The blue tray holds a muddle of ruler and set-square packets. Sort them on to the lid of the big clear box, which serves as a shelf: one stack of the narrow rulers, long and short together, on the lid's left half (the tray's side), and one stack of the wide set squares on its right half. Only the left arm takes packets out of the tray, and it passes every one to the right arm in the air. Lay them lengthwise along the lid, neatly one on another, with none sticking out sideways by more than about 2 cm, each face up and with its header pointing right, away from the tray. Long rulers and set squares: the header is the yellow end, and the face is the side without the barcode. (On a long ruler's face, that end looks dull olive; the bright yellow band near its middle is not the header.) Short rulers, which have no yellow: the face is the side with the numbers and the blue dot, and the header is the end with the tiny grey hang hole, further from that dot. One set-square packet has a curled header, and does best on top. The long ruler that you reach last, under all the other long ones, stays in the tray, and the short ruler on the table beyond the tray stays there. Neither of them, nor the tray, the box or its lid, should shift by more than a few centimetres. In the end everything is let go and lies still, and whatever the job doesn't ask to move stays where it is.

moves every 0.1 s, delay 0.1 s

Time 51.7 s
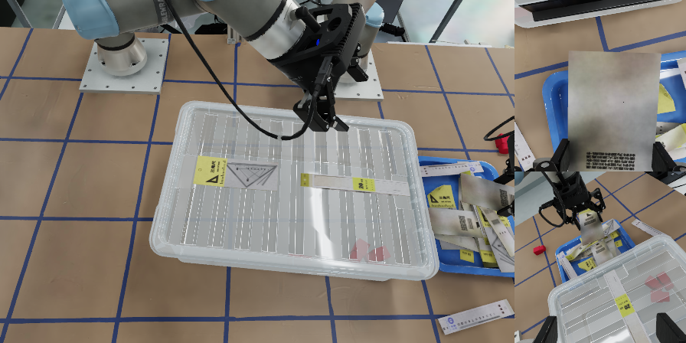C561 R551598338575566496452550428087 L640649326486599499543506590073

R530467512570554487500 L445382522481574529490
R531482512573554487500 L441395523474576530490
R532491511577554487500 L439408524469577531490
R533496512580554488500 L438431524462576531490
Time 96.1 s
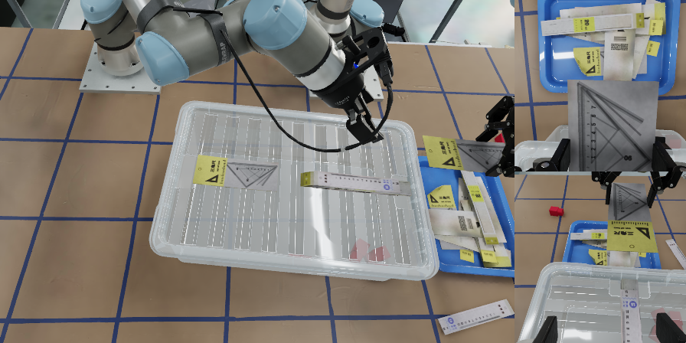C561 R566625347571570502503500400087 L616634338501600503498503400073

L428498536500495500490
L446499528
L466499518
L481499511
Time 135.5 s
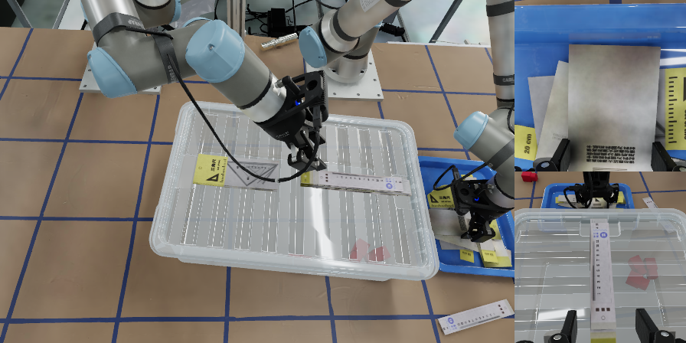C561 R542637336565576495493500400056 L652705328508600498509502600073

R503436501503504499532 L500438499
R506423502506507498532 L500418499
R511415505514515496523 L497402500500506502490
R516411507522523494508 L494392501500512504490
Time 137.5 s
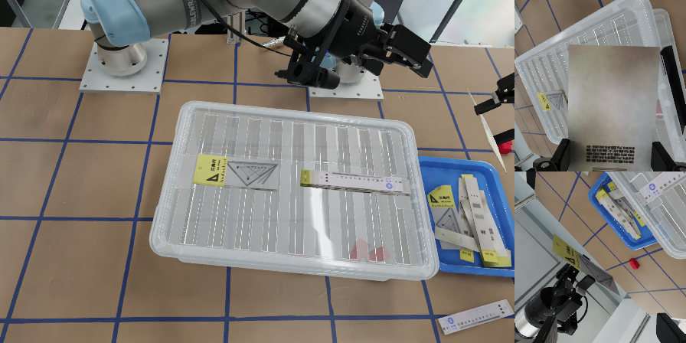C561 R567591344586550500468554578087 L607616340429570496561559447073

R524503509567533491500 L426492521421554534490
R519503508553525493500 L430493520422547533490
R513503506537517495500 L440493517431538529490
R508503503522509497500 L449494515440530525490
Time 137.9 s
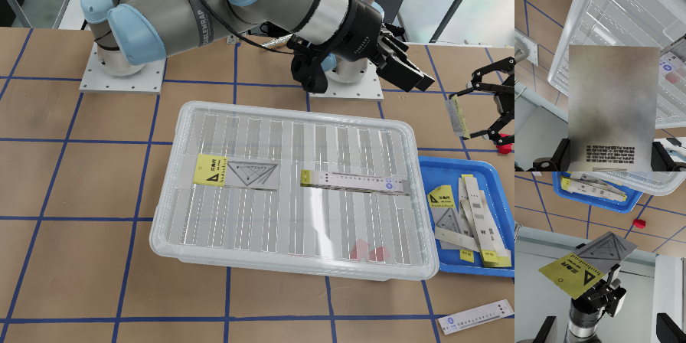C561 R572590346590543501494510599087 L594615344414551497525536410073

R505504502512504499500 L461495511454521519490
R503504501506502500500 L473497507467514514490
R502504500 L484498504481507508490
R502503500 L492499502490504504490
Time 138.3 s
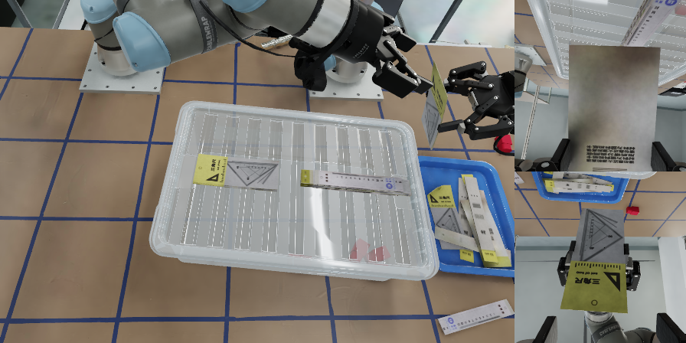C561 R573591347591542502498500600087 L585614347407536496505503400073

R501502500 L496499501495502502490
L498499500
hold
hold
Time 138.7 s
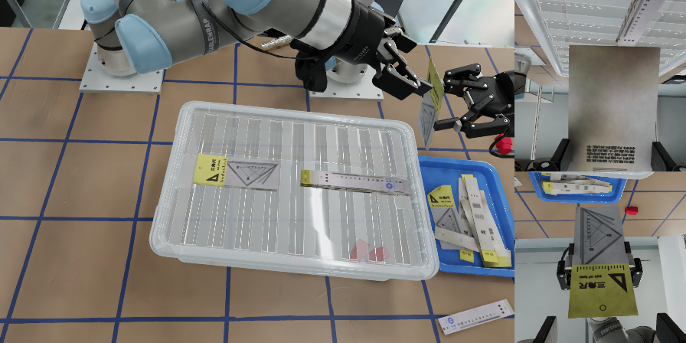C561 R573591347591542502498499600087 L584614347406534496503499400073

hold
hold
hold
R502502500
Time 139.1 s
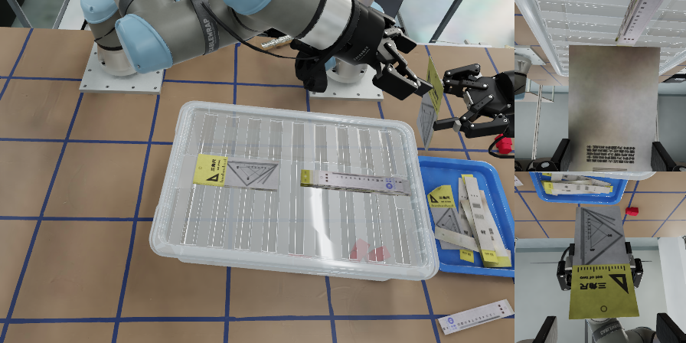C561 R573591347591542502498500600087 L584614347406534496503499400073

R505505500
R512511499
R518517499
R524520499
R528520500
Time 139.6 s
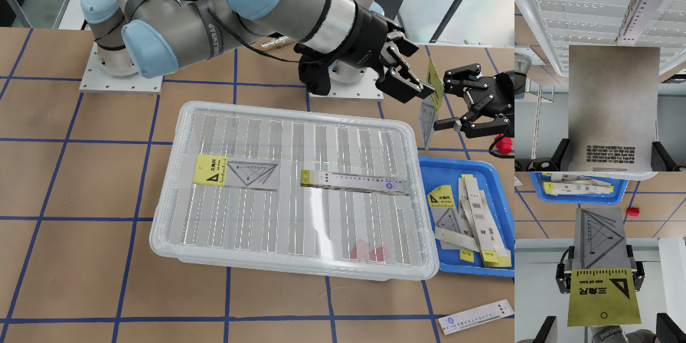C561 R577595347591542502498500600087 L584613347406534496504499400073

R526517500
R523513500
R516509500
R511506500
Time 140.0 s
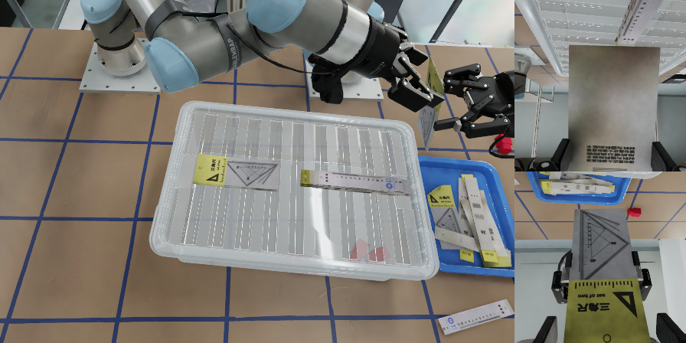C561 R582598347591542502498500600087 L584613347406534496504499400073

R506504500500500500474
R504502500500500500474
R502501500500500500474
hold
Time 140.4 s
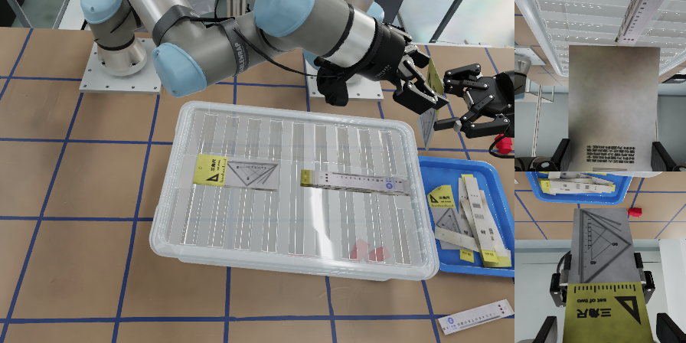C561 R583599347590543502498500600076 L584614347406534496503499400073

R501501500500500499483
R501501500500500499488
R500501500500500500488
R500501500500500500488
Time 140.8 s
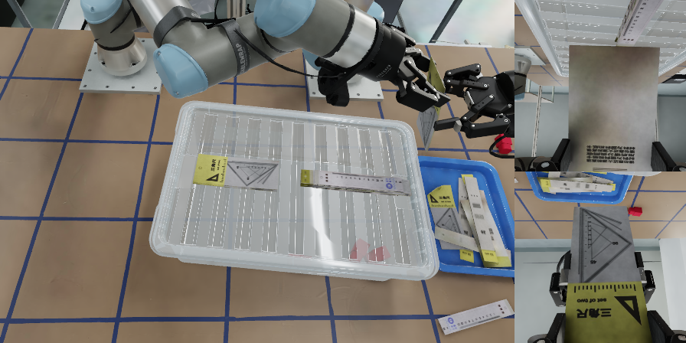C561 R584598347591542502498500600074 L584614347406534496503499400073

L500500501500500500515
L500500501500500500515
L501500501500500500515
L503499501500500500515
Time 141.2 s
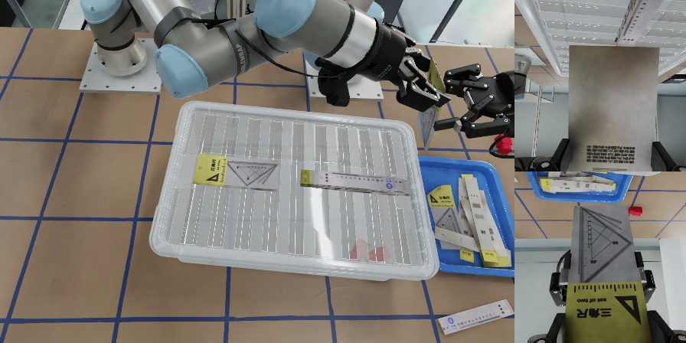C561 R584599347591542502498500600074 L584614347406534496503499400083

L517494500500500500511
R499501500 L532490500
R491501500 L559486495500499498500
R484501499 L581484490500499496500
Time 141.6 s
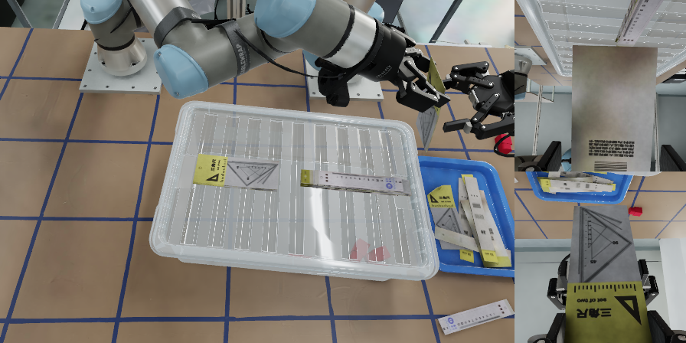C561 R583599347591542502498500600074 L591612347406535496504499400088

R464502498496498500490 L592492485501500485500
R446502497491496501490 L596501481501500476500
R425511495480491502490 L595525478502500464500
R408518494470486503490 L593546475502500455500
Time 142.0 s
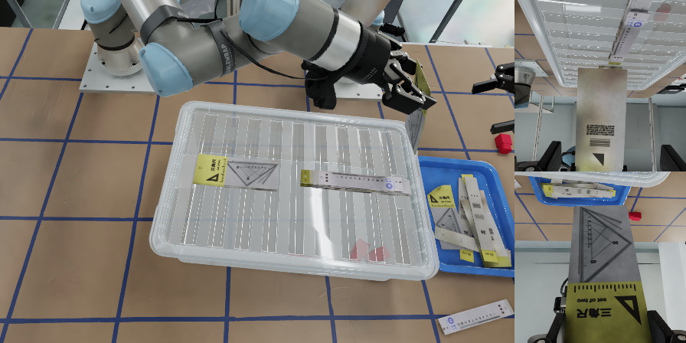C561 R574601346590543502495505600074 L611611343412546497503499400088

R398529494456479505490 L590564474502499449500
R418525496462482504490 L569554479501499460500
R415532496453477506490 L566561479501499458500
R415536496448473507490 L553565483501499456500
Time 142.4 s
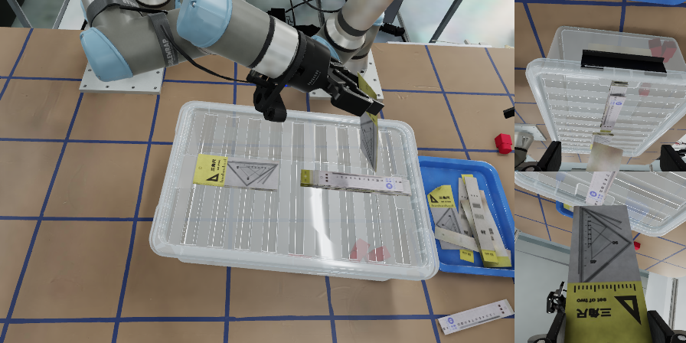C561 R550608344588548501478539589074 L632627338438579498503500400088

R429531496455476506490 L539552488501500465500
R422535496450472507490 L532559490501500461500
R439528497460477505490 L521542494500500471500
R431532496455473506490 L514548496500500468500
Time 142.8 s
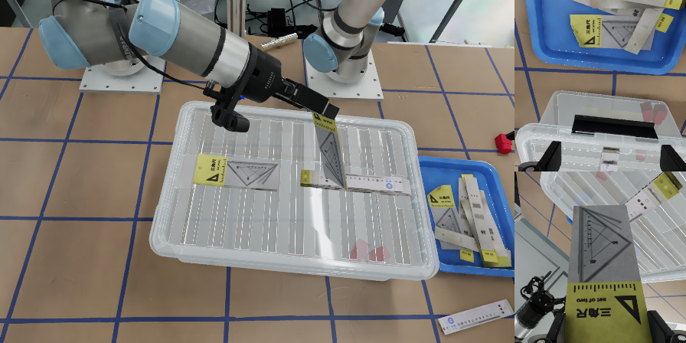C561 R533617343585553500458567561074 L640641335465594499502500400088

R445525497464478505490 L508535497500499476500
R435531496458473506490 L505543498500500470500
R447524497466478505490 L503532499500499477500
R436530496459473507490 L502527499500500479500
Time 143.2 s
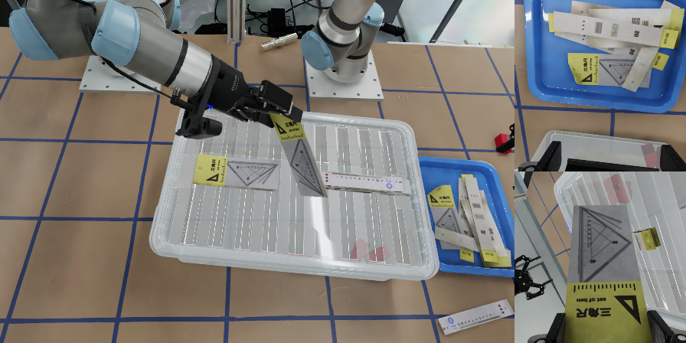C561 R520623342583556500447579531074 L642650335484599500502500400088

R447525497466478506490 L502516500500500486500
R436531496459472507490 L501513500500500487500
R447525497467477506490 L501508500500500491500
R440532496458469507490 L501505499500500493500
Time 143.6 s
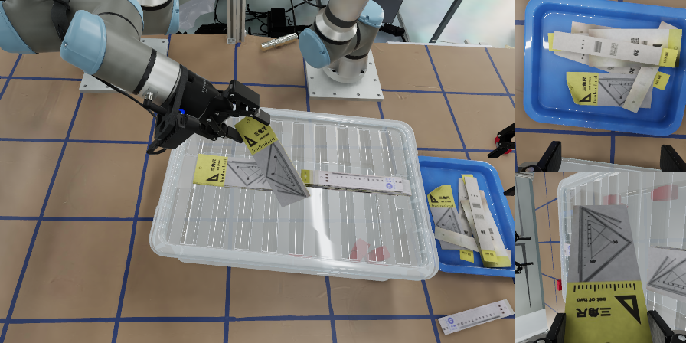C561 R504631341579561498439579489074 L642654335497600500502500400088

R433539496451462509490 L500502499500500496500
R438546496443454511490
R445552496437448512490
R460554498436445513490
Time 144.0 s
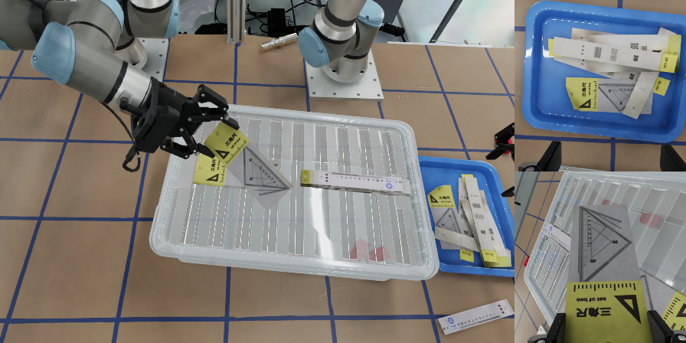C561 R492639340576565498443564448074 L642655335500600500502500400088

R472555498436442514490
R482551498442447513490
R490545499450452512490
R494534499463464509490
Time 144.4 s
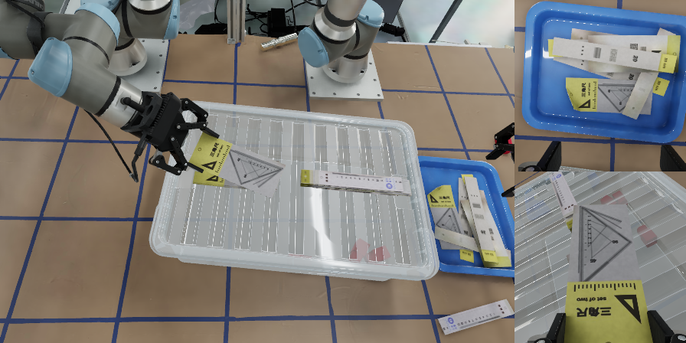C561 R486652340570571496472522407074 L642655335500600500502500400088

R498523500475475506490
R499514500485485504490
R500507499492492502490
R500503499496496501490
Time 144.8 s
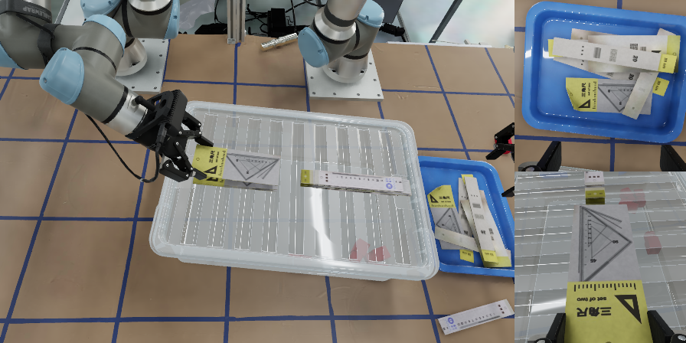C561 R485657340567574495491501400074 L642655335500600500502500400088

R500501499498498500490
hold
hold
hold
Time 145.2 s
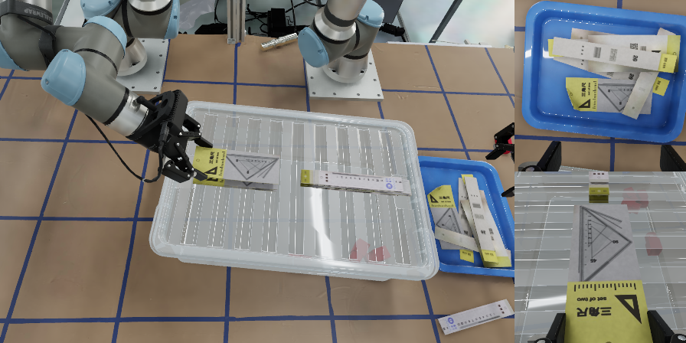C561 R485658340567574495493500400074 L642655335500600500502500400088

hold
R500501500 L505504500500495500500
R500503500 L508507500500491500500
R500506500 L521523500500474500463
R500509500 L532538500499458500463
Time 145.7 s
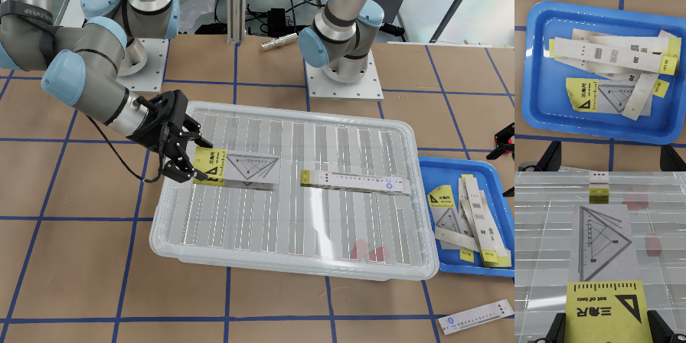C561 R485658340567574495493500400074 L644656335500600500511500401088

R500511500 L542555500499443500463
R500512500 L548566500499432500490
R500511500 L551573499499425500475
R500510500 L552577500499421500489
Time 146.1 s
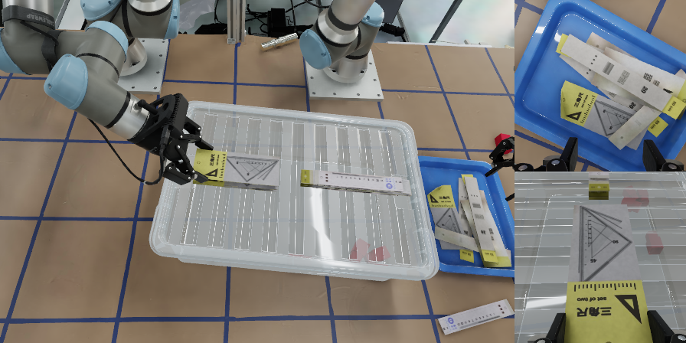C561 R485660340567574495493500400074 L654668334501600499553499415050

R500507500 L544578500499422501500
R500505500 L535579500499423501500
R500503500500500501514 L523570501499438501500
R500502501500500501514 L513562501499453501500
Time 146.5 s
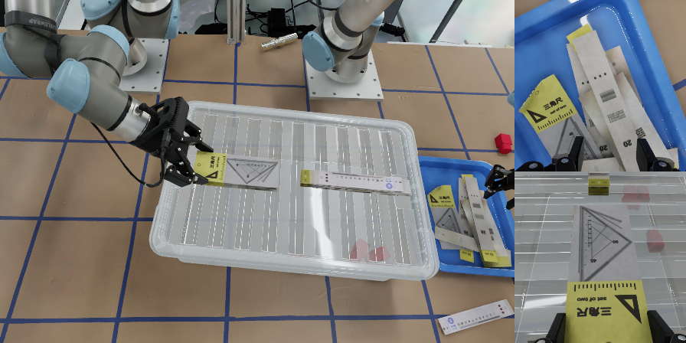C561 R485662340567574495493500400074 L665688334501600498595498470051

R500501501500500501514 L506544501499470500500
R500501501500500500514 L502530501500483500500
R500501501500500500512 L501517501500491500500
L500510501500496500500
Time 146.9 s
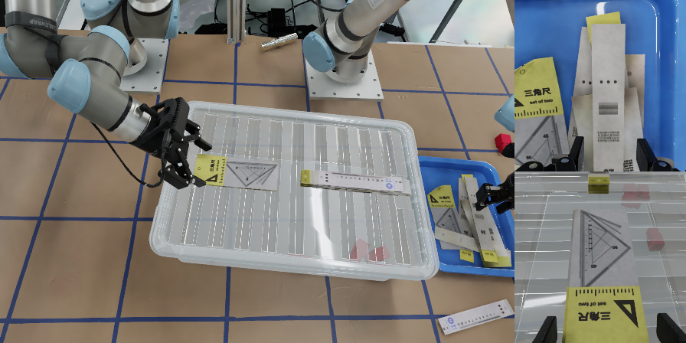C561 R485662340567574495493500400087 L666696334501600498599498488051

L500506501
L500504501
L500503501
L500501500
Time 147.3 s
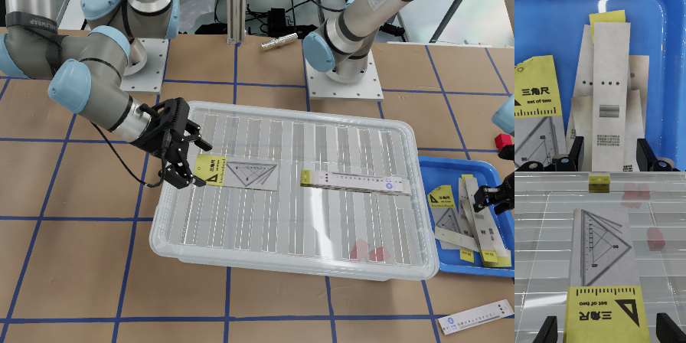C561 R485663340567574495493500400087 L666697334501600498599498490051

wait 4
R500497499 L500501499
R500496499 L500503499501500500500
R500488500 L499509499
R500481500 L499513499
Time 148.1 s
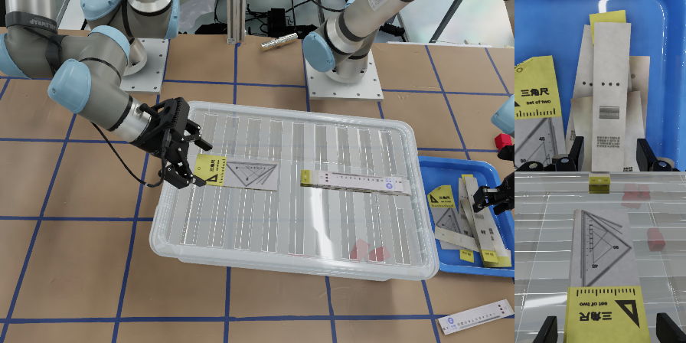C561 R485662340567574495493500400087 L666698334501600499599499489051

R499475500 L499517499
R497470500 L500519499
R496468500 L500518499
R495466500 L500516500
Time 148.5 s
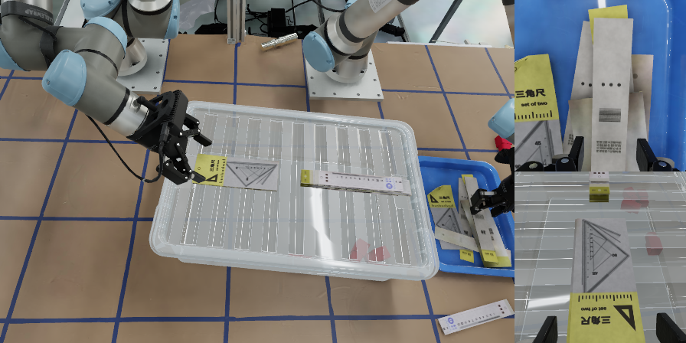C561 R485656340567574495493500400087 L666702334501600499599499489051

R494466500 L499511500
R494467500 L499507500
R495473500 L499504500501500500472
R496479500 L499502500501500500472
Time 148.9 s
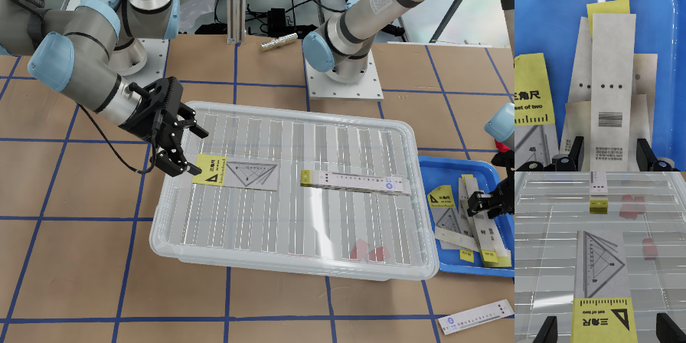C561 R483648340567574495493500400087 L666704334501600499599499489051

R497486500 L499501500501500500472
R498492500
R499495500 L499499501501500500483
R499497500 L499497502501500500489
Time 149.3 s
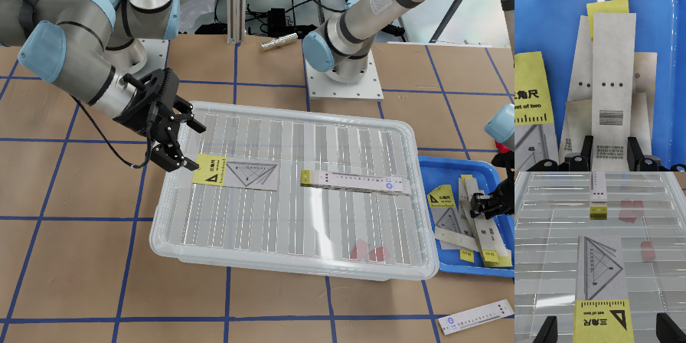C561 R483645340567574495493500400087 L666704334501600500599498489034

L499497502500500500489
L499497501500500500489
L499497501
L500497500
